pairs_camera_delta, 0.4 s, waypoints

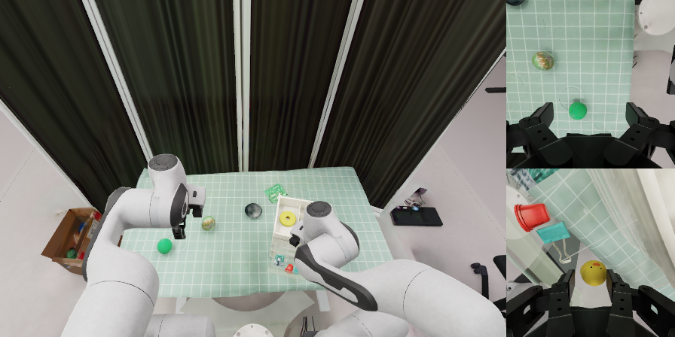R 228 352 963, 13 73 67, 65 -57 49, 38. L -233 191 903, -4 63 77, 2 77 -63, 85. Camera 1133, 2 -65 -76

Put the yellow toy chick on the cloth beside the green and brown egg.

R: position x=+3 y=+2 z=+9 rotation rx=+0.9 ry=-0.3 rz=-0.5 grip=-1
